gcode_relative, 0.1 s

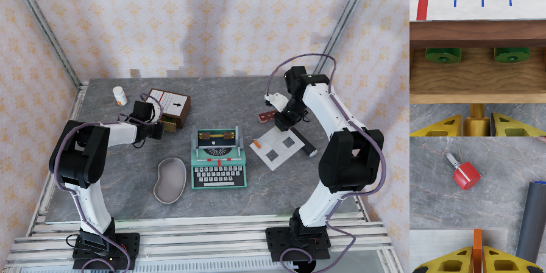R 349 -295 159, 17 1 -99, 57 -82 9, 5. L 441 174 44, 61 -19 -77, -30 -95 0, 16. Camera -161 14 866, 56 -3 -83, -4 -100 1

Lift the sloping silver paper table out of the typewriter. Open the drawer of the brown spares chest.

T1 G91 G1 X-1.4 Y-3.4 Z-7.9 A-0.1 B0.9 C0.4 S0.0
T2 G91 G1 X-3.1 Y0.9 Z0.0 A0.0 B0.0 C0.0 S3.9
